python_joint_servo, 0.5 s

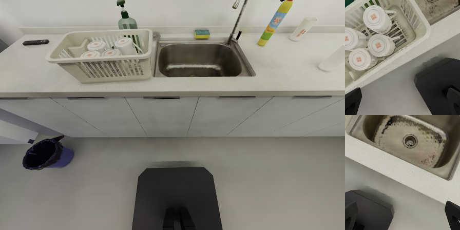R joints -88 58 58 -111 -85 -26 89, 561 -258 347, 49 24 -84, 43 -90 0, 99. L joints 114 -50 -88 88 102 10 -89, 611 260 386, 32 -19 -93, -50 -87 0, 100. Torso joints 78. Base. Camera 220 24 413, 51 -1 -86, -2 -100 0
right.servo_j([-1.544, 1.009, 1.011, -1.934, -1.491, -0.454, 1.561])
right.gripper.move(0.099)
left.servo_j([1.990, -0.873, -1.543, 1.529, 1.776, 0.172, -1.548])
left.gripper.move(0.100)
torso.move(0.078)
base.move(0.000, 0.000, 0.000)

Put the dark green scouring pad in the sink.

left.gripper.move(0.099)
base.move(0.023, 0.008, 0.001)
